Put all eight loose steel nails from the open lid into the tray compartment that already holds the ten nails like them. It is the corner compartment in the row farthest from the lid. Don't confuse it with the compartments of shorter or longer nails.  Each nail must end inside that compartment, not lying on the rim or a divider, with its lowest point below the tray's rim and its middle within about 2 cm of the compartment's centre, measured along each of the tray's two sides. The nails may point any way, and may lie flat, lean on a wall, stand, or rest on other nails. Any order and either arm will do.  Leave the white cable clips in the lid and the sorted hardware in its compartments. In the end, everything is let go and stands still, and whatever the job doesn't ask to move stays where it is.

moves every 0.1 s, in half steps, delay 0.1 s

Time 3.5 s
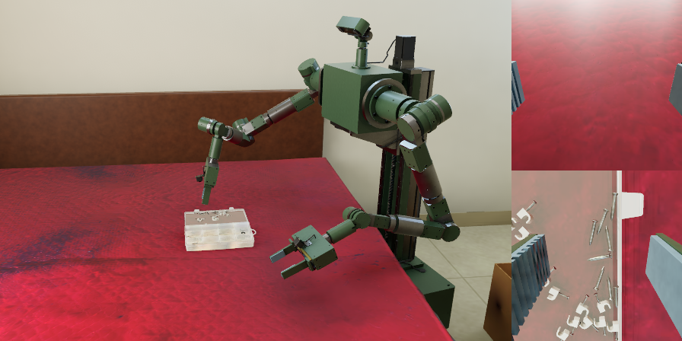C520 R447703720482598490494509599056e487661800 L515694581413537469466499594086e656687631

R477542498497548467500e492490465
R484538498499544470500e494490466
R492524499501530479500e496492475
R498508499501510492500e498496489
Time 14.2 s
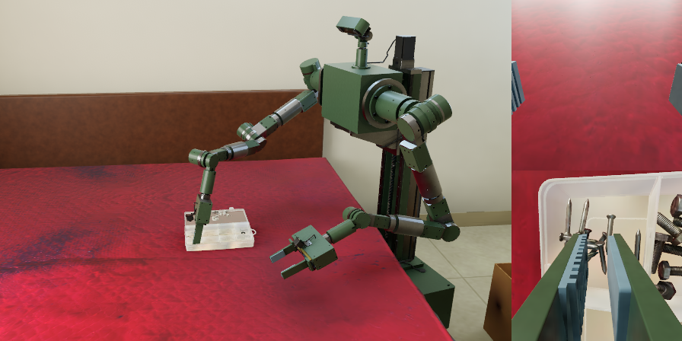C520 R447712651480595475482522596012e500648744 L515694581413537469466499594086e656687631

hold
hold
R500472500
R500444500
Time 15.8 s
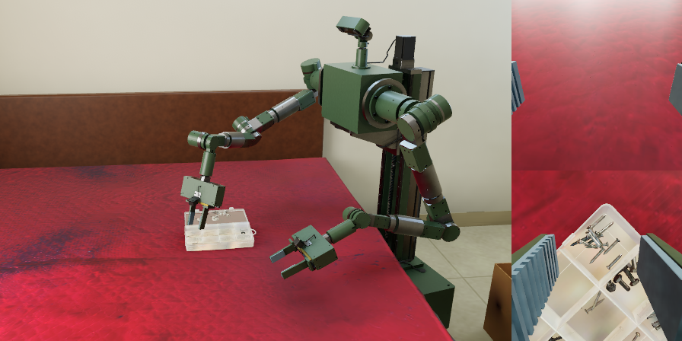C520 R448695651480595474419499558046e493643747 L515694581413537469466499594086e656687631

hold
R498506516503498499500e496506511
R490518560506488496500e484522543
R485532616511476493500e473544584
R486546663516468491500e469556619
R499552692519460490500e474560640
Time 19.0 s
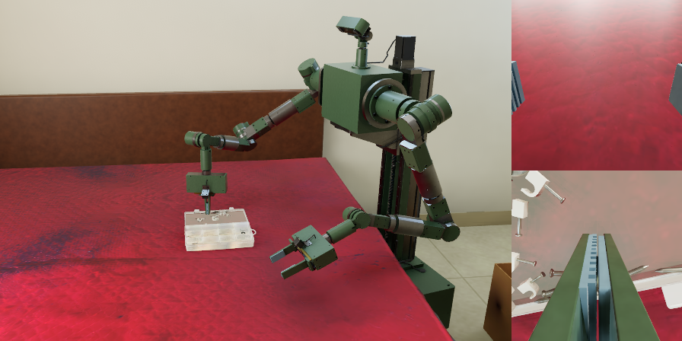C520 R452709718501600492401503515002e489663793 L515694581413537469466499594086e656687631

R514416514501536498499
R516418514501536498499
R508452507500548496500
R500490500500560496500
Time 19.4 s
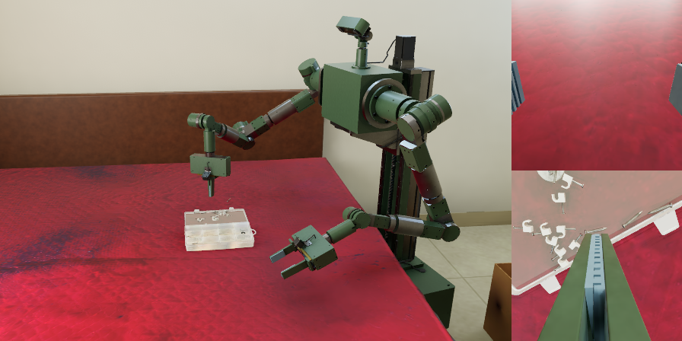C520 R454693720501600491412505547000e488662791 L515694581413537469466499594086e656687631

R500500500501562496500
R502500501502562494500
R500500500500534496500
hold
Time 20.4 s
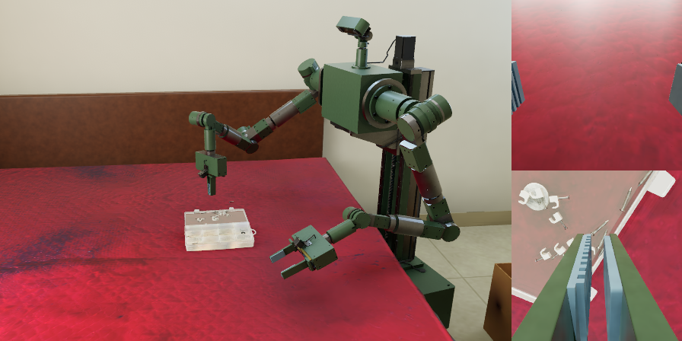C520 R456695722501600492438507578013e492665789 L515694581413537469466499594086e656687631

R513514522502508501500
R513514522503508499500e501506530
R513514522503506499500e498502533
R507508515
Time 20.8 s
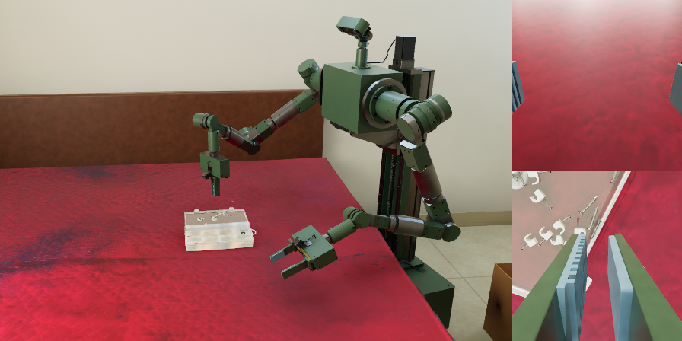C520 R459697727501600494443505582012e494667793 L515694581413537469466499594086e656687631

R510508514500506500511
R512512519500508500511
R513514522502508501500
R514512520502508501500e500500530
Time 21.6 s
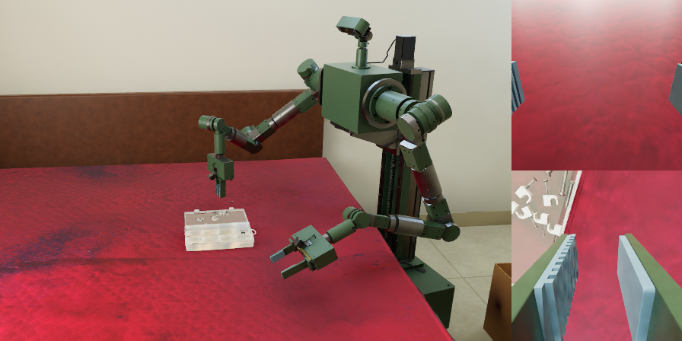C520 R464702734500600496450504587023e496669803 L515694581413537469466499594086e656687631

R512512519502508501511
R513514522502508501500e501500532
R513512522502506501500e497496535
R511510521502506501500
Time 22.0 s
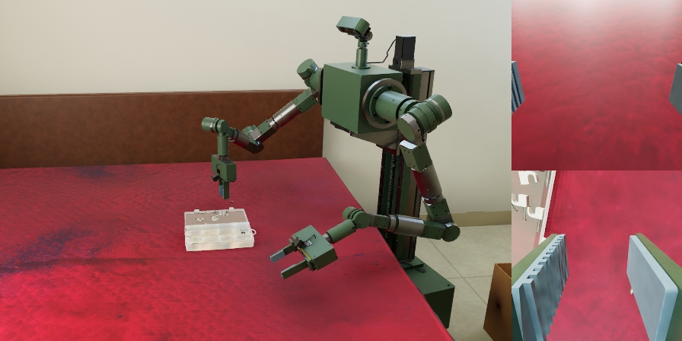C520 R466705739499600497455502589034e498670807 L515694581413537469466499594086e656687631

R509510516500506500500
R510510514501506498500
R510510514503504499512e498496523
R508508514502504501512e495492526
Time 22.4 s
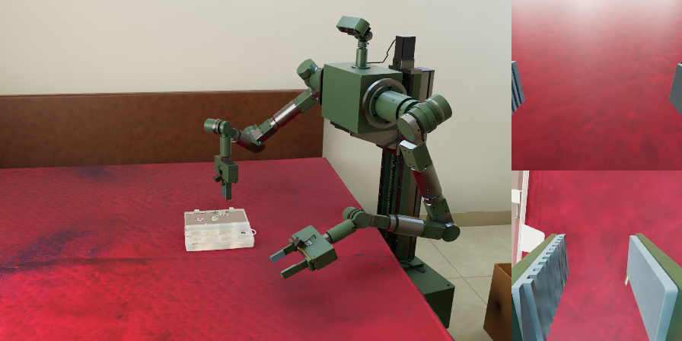C520 R469707742500600498458502591043e499671811 L515694581413537469466499594086e656687631

R506506513
R507506511500504500500
R505506510
R505506508
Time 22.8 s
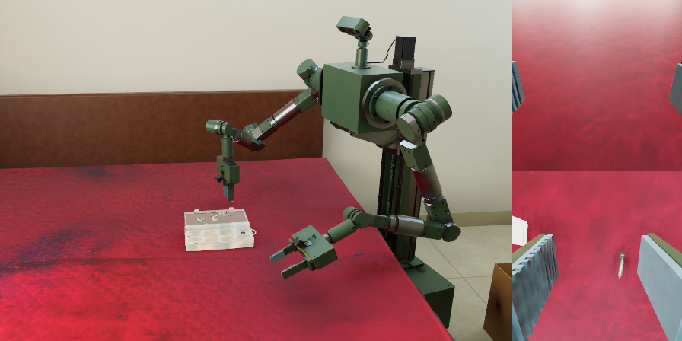C520 R470708744500600499460501592046e499670815 L515694581413537469466499594086e656687631

R505504508500504500500e492492516
R504504508e489488517
R502504507
R502504505502502501500
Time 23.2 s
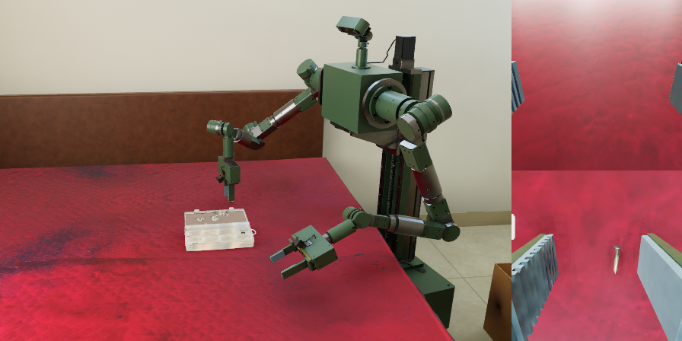C520 R471709746500600498462502593046e498670818 L515694581413537469466499594086e656687631

R504502506
R505502504
R502504505500502500500e491490512
R502504505e490488515
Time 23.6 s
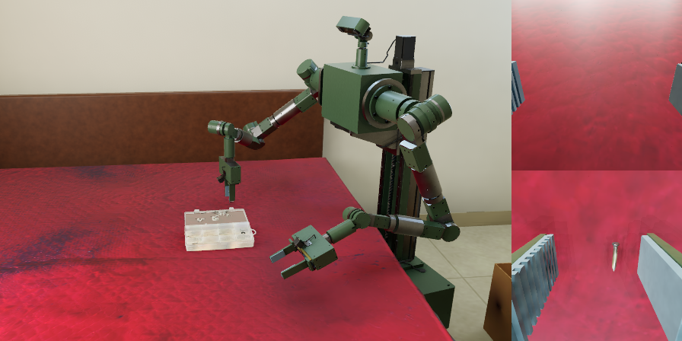C520 R472710747500600499463501593046e498669819 L515694581413537469466499594086e656687631

R502502505500502500500
R502502505
R502504505503502499500
R504504506
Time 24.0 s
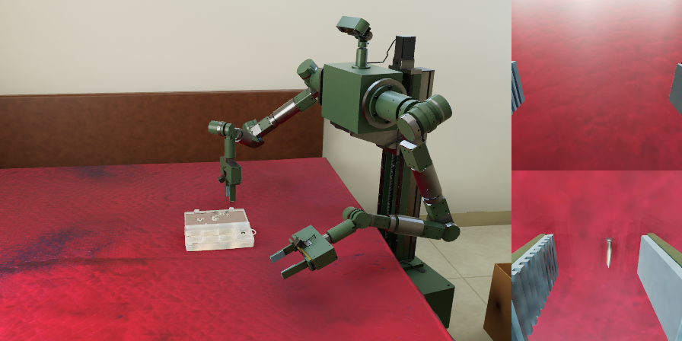C520 R472710748499600499464501593046e498668821 L515694581413537469466499594086e656687631

R503502503500502500500e495492513
R501502503e493490514
hold
hold
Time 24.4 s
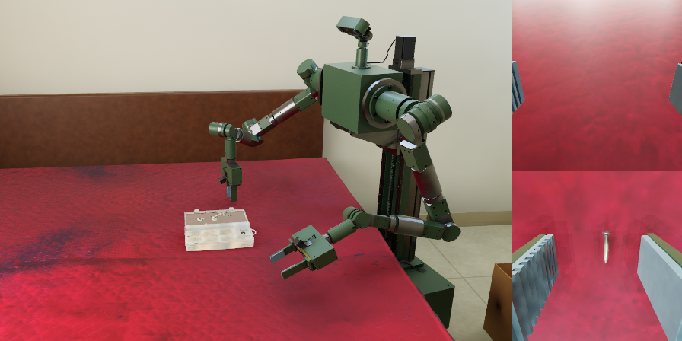C520 R473711749500600500465500594046e497668822 L515694581413537469466499594086e656687631

hold
hold
R501502503500500500478
R500504504500500500478
R500504504500500500493
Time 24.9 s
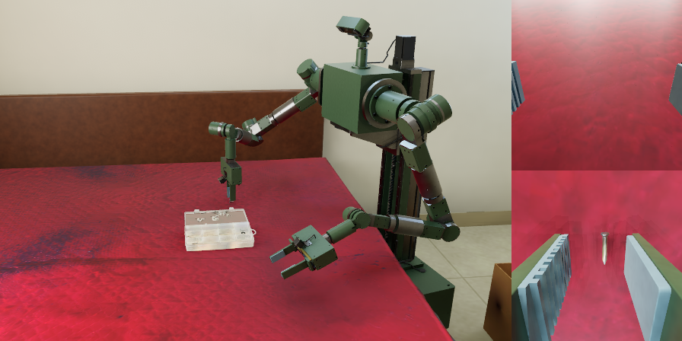C520 R473711749500600500465500594024e497667823 L515694581413537469466499594086e656687631

R500504504
R499506504
R499506504500498500500
R500506504e495492513
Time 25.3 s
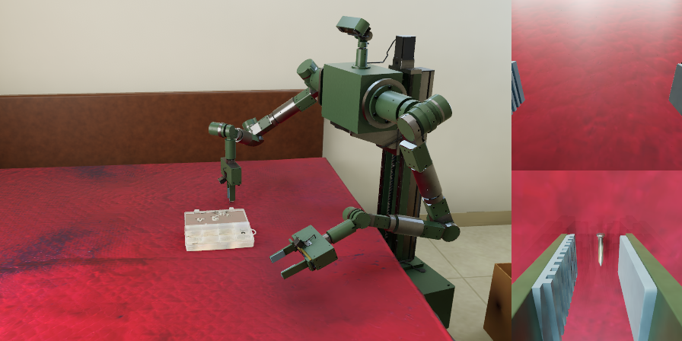C520 R472712750499600499465500594024e497667824 L515694581413537469466499594086e656687631

R501504503e493490512
R499504502500498500492
R500506500500498500492
R500506500
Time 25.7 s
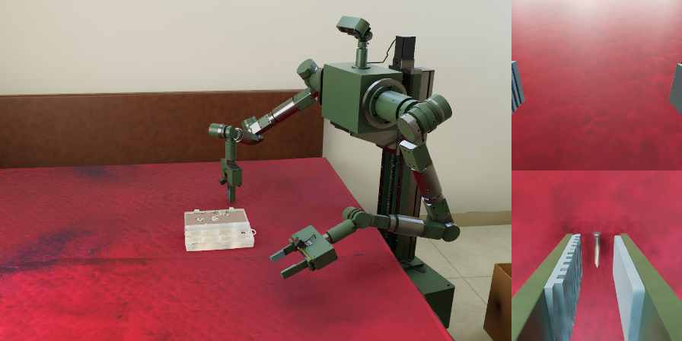C520 R473713750500600499464500593016e497666825 L515694581413537469466499594086e656687631

R500506500
hold
R500504500
R500506500
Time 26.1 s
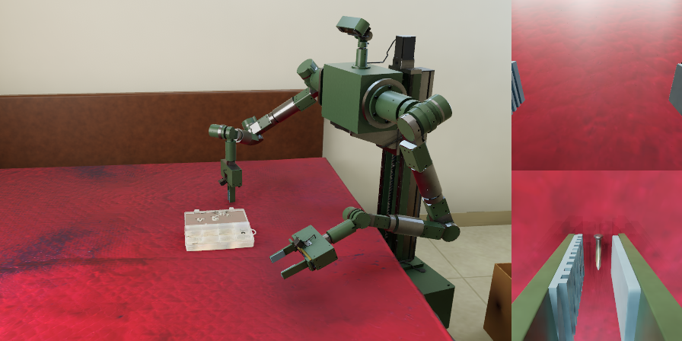C520 R473714750500600499464501593016e497667826 L515694581413537469466499594086e656687631

R500504500
R499504502
R500506500
R500506500
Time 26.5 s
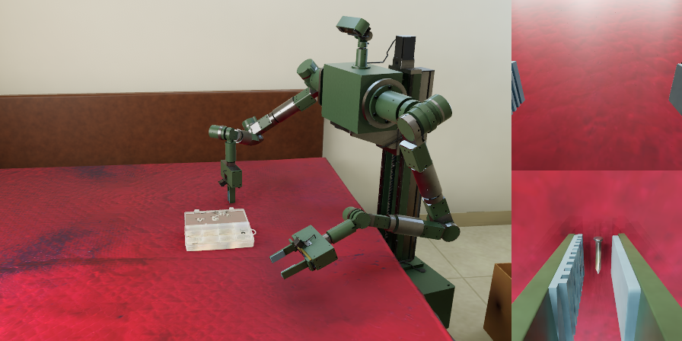C520 R473715750500600499464501593016e497667826 L515694581413537469466499594086e656687631

R502504501
R500504500
R500504500
R500500500
hold
R500500500
R502498501
R502496501
hold
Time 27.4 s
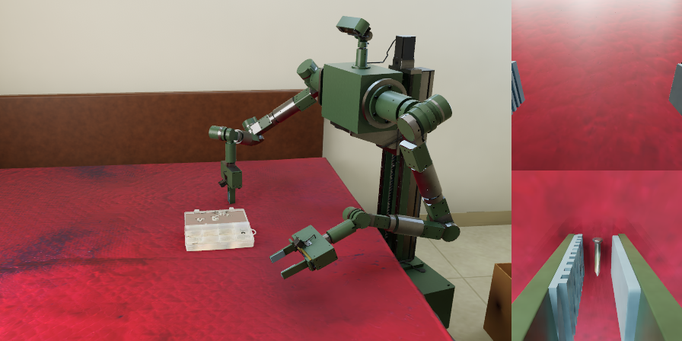C520 R473715750500600499464501593016e498667826 L515694581413537469466499594086e656687631

hold
R498502499500500500484
R497504501500500500484
R500490500
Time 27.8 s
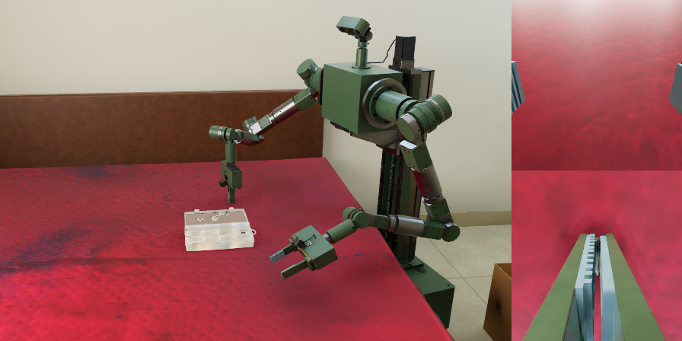C520 R473715750500600499464501593004e497667826 L515694581413537469466499594086e656687631

R500476500
R498448499
R498424499
R500414489
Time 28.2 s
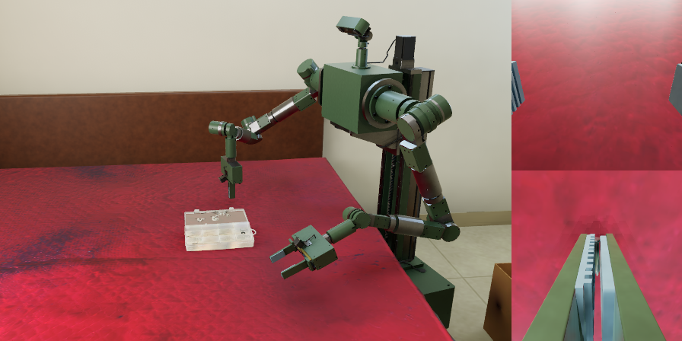C520 R473706751500600500464500593004e494664824 L515694581413537469466499594086e656687631

R501410479
R500448483e466472481
R498486495e482482502
hold
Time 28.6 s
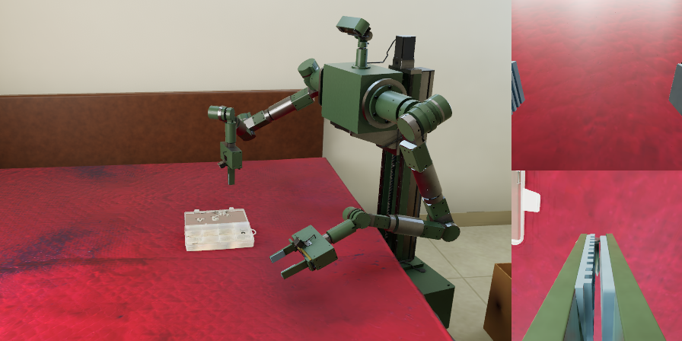C520 R473694748500600500463500593004e488660820 L515694581413537469466499594086e656687631

hold
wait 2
R495500490498502499497e498500493
R483502466496504500497e496502477
R467502434490508503497e491502456
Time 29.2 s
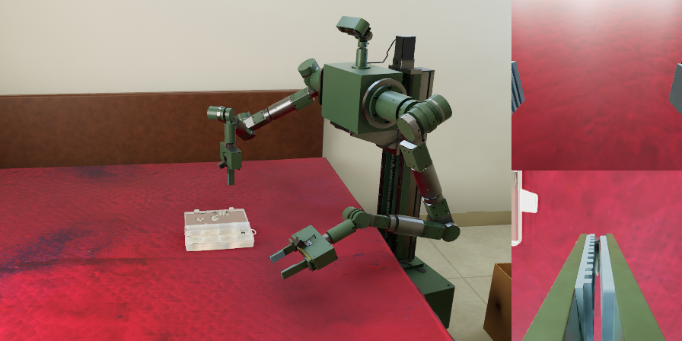C520 R471694745500600498465502594004e487659817 L515694581413537469466499594086e656687631

R455502404486510503497e490500436
R446502382484510503497e490500419
R440504364482512502497e491496403
R437504353482514504497e493492393
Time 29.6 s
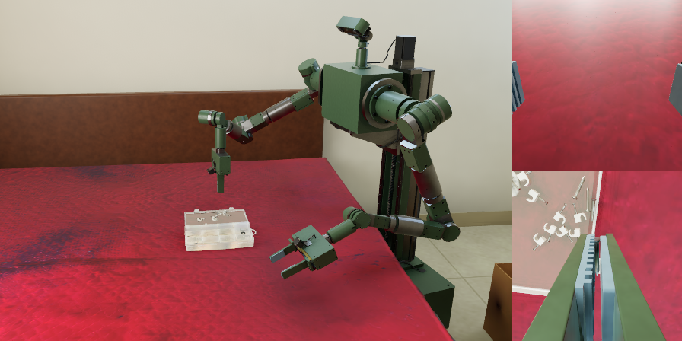C520 R460696721497599487474512596004e486659801 L515694581413537469466499594086e656687631

R442504346483512504497e498486384
R450508343487510506497e505480378
R458510343488510508497e511474378
R471512355491508507497e518472383
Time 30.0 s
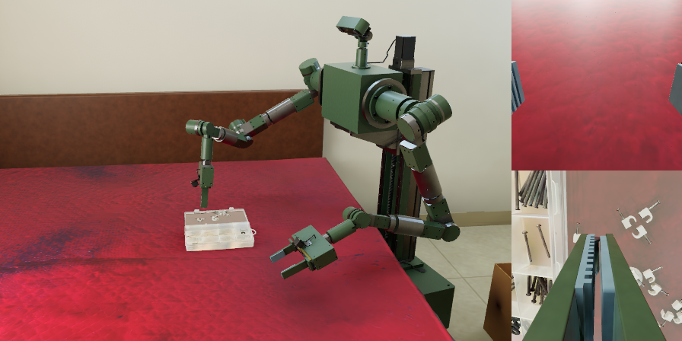C520 R447697688491597476482522596004e487655777 L515694581413537469466499594086e656687631

R481514367495504509497e525468388
R492516379497502509497e528468397
R503516394499502508497e530468409
R509516414501500509497e529470421
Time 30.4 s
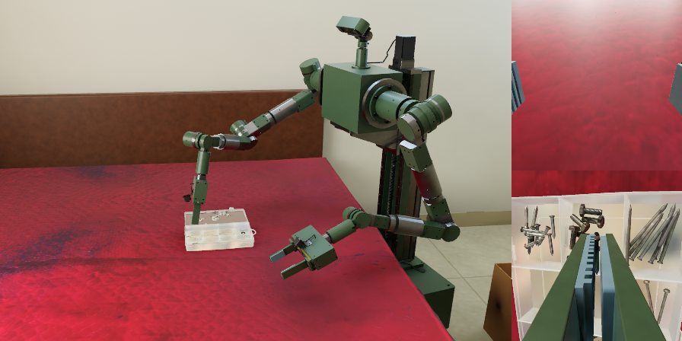C520 R445702662484595475484523596004e492649756 L515694581413537469466499594086e656687631

R511512431501498509497e527476440
R510508450e521482456
R509506471e514488473
R503500491e505496491
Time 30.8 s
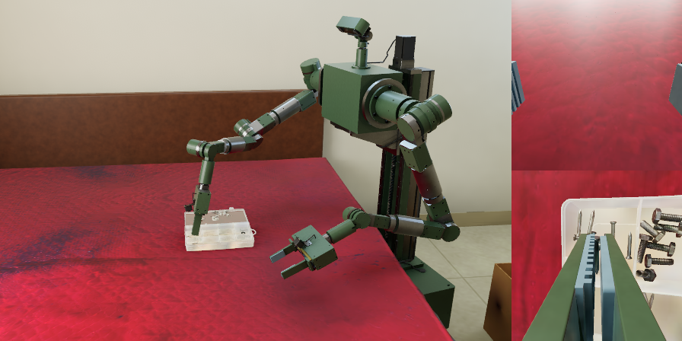C520 R447704651481595475482522596004e496645745 L515694581413537469466499594086e656687631

hold
hold
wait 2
R498512499
R498522499
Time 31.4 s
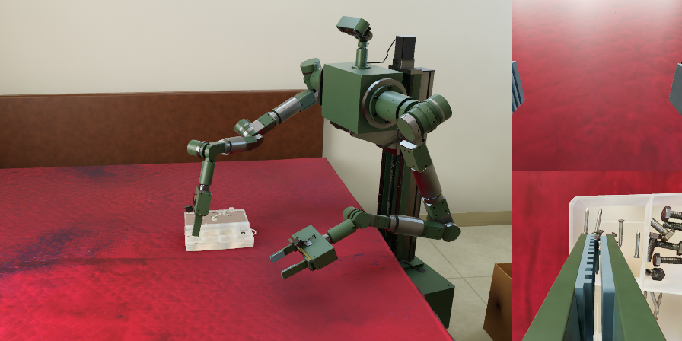C520 R446704651480595475482522596004e497645744 L515694581413537469466499594086e656687631

R500526500
R502526501
R502526501
R500526500
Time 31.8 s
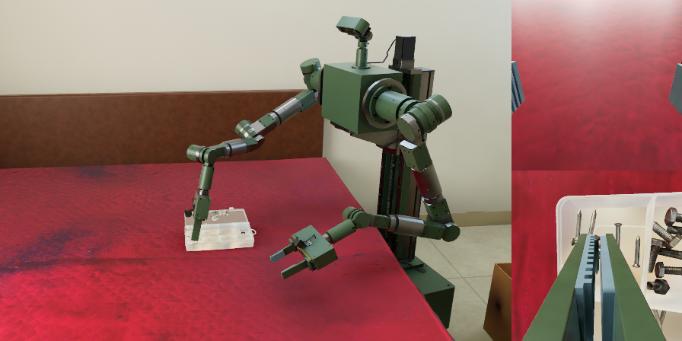C520 R446709651480595474483522596004e498646744 L515694581413537469466499594086e656687631

R500514500499500502514
R500502500499500502507e510506495
Re509502493
hold
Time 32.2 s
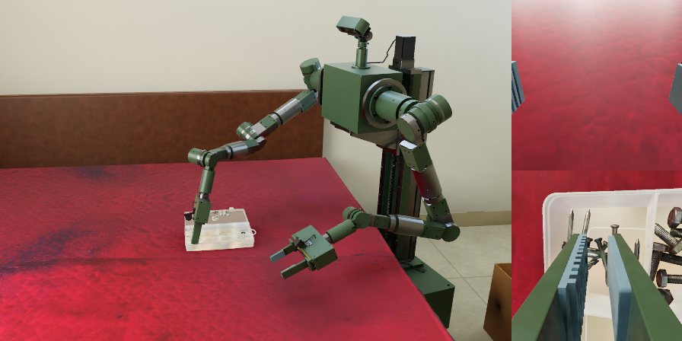C520 R446711651479594474482522596010e499647744 L515694581413537469466499594086e656687631

hold
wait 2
R503474499
R500446500
R498426499500500500536
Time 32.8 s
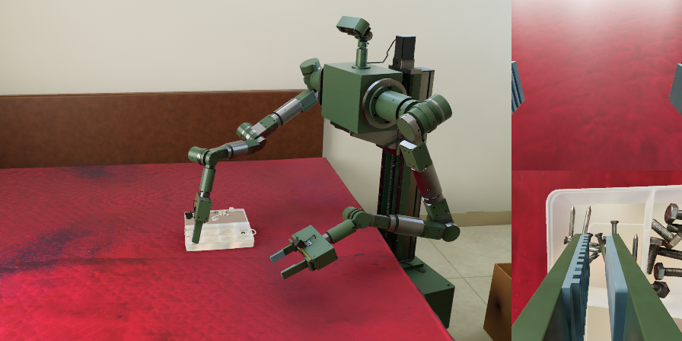C520 R447706651479594474481522596010e498646744 L515694581413537469466499594086e656687631

R498416499500500500536
R498450499500500500520
R498488499
hold
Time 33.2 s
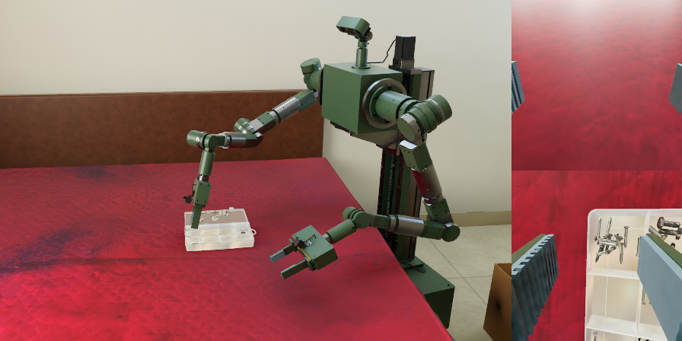C520 R446695651480594474482522596046e496643743 L515694581413537469466499594086e656687631

hold
hold
R496504518501500498500e493506512
R484516565503502493500e480526548
R473530624507506488500e465544594
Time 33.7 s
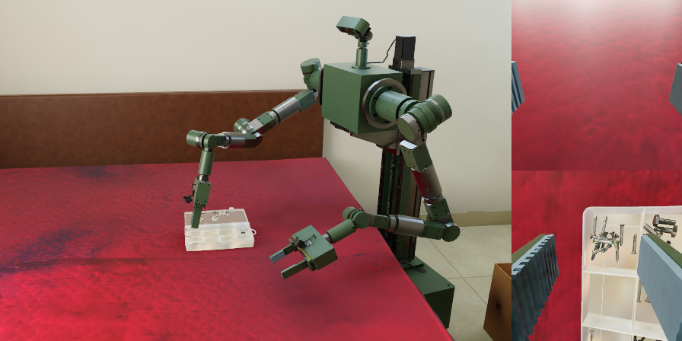C520 R445696656482595474483522596046e494646750 L515694581413537469466499594086e656687631

R475544674510504485500e459558632
R493552707513502483500e466564660
R514554719515500482500e479558670
R533548709517496483500e493546662
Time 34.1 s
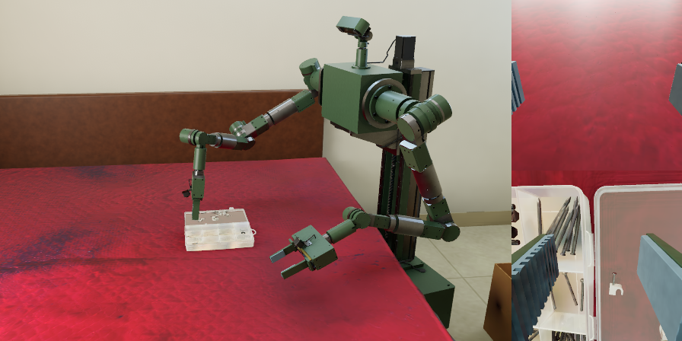C520 R444706697494598484486515598046e488656777 L515694581413537469466499594086e656687631

R539536670516496487500e503530629
R526520608512498492500e504516581
R510508542e501504530
R502502507
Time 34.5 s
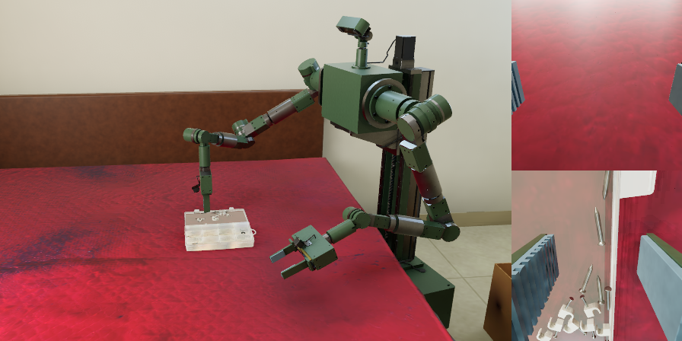C520 R450711722501600493485507599046e487661797 L515694581413537469466499594086e656687631

hold
hold
hold
R501504498498500499460
R499508497500498500460
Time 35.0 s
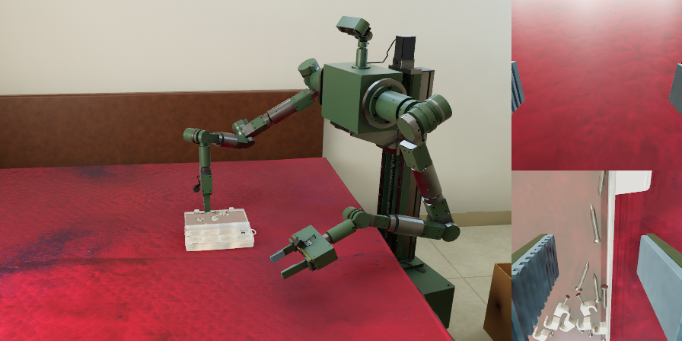C520 R450711722501600492485508598029e488661797 L515694581413537469466499594086e656687631

R498508499500498500471
R500508500500500500491
R500510500
R500512500
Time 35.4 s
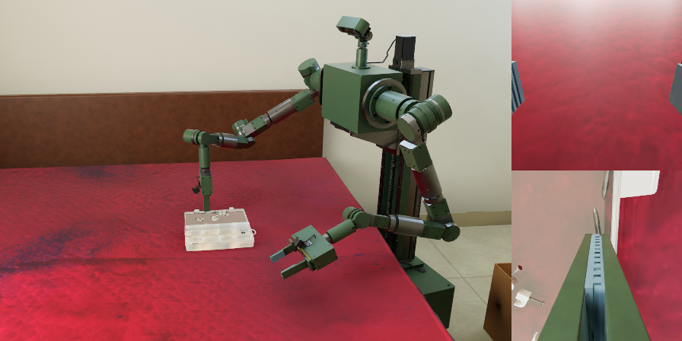C520 R450713721501600492484508598000e488662797 L515694581413537469466499594086e656687631

R500508500
Re510510495
R496500492e507506486
R496500483
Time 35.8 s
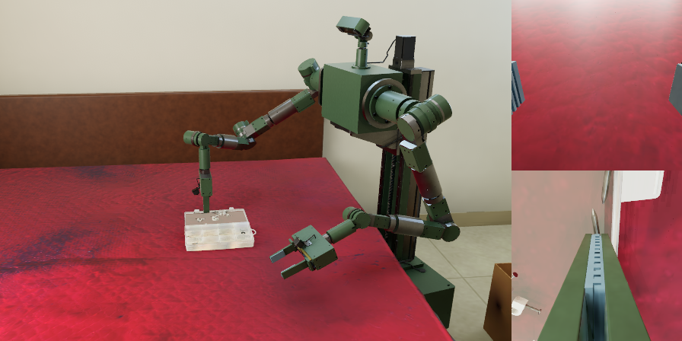C520 R449714721501600492484508598000e489662796 L515694581413537469466499594086e656687631

R492500482
R492498482
R492498482
R490500481
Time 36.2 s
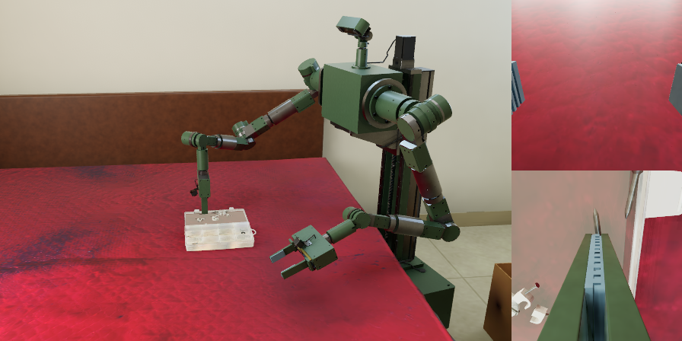C520 R448713717501600492484508598000e488661792 L515694581413537469466499594086e656687631

R494500487
R496498492
R498492499
R500484500e507504494
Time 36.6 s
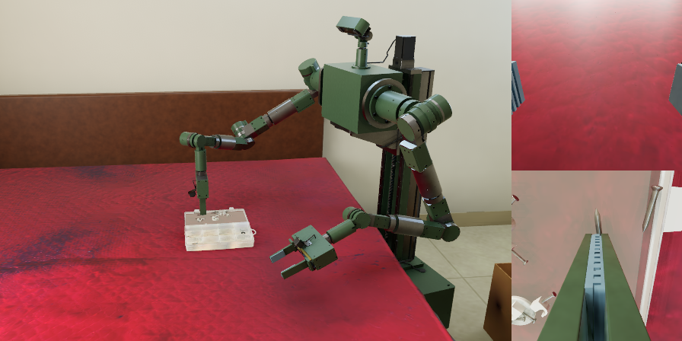C520 R447713715501600492484508598000e488661790 L515694581413537469466499594086e656687631

R492488504500500500536e505504493
R485496505500500500536
R484500509500500500524
R485500507
